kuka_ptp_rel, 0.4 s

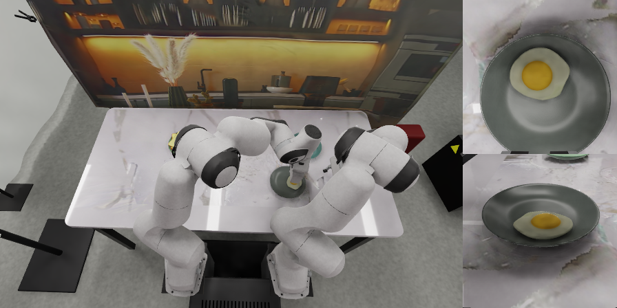R joints -43 31 -1 -125 37 112 -117, 363 -438 59, 1 77 -64, 100 -1 1, 78. L joints -29 28 -25 -112 20 131 76, 372 -250 154, 1 10 -99, -99 12 0, 12. Camera -199 -8 1183, 53 3 -85, 2 -100 -2

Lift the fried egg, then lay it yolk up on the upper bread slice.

R: PTP_REL {A1 -0.03, A2 0.09, A3 0.03, A4 0.10, A5 -0.01, A6 -0.02, A7 -0.08}
L: PTP_REL {A1 0.16, A2 0.08, A3 -0.22, A4 0.00, A5 0.13, A6 -0.01, A7 -0.16}
L: GRIP(11.4)
